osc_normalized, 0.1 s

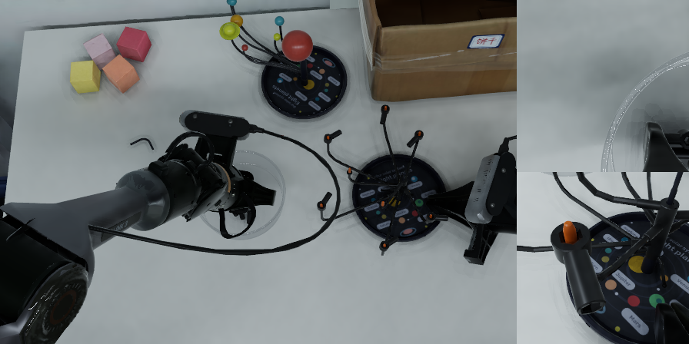R 355 -159 16, 31 79 -52, 93 -36 0, 0. L 380 116 16, 34 -6 -94, -20 -98 -1, 24. Camera 20 -23 884, 40 11 -91, 2 -99 -11

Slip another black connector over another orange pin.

[0.000, 0.000, -0.002, 0.000, 0.000, 0.000, 1.00, -0.005, -0.008, 0.083, 0.000, -0.011, -0.024, 1.00]
